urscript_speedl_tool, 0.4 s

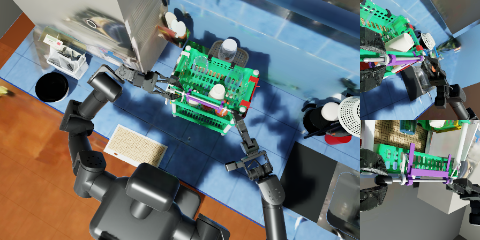R 230 944 289, -39 -17 91, -10 -97 -23, 20. L 6 940 384, 92 33 -22, -36 44 -82, 24. Camera 1435, 0 96 27, 100 0 0

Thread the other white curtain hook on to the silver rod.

speedl(in_tool([0.000, 0.000, 0.000, 0.00, 0.00, 0.00]), a=5) # right
rq_move(255) # right
speedl(in_tool([0.000, 0.000, -0.002, 0.00, -0.01, 0.00]), a=5) # left
rq_move(152) # left
